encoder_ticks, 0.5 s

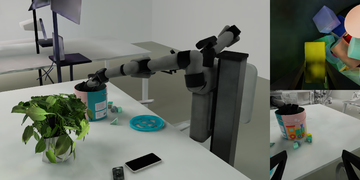R joints -21 126 -45 -145 80 -39 -18, 402 -224 254, 78 61 -15, 62 -79 -1, 88. L joints -77 4 -97 -12 45 7 -34, 690 221 119, 58 -4 -81, -77 -34 -54, 31. Camera -660 1527 845, 55 -76 -34, -81 -59 0
1804,3482,1536,398,2953,1600,1842,88,1174,2088,947,1907,2554,2126,1656,31

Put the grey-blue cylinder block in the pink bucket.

1804,3482,1536,398,2953,1600,1842,89,1136,2153,977,1795,2529,2167,1679,40
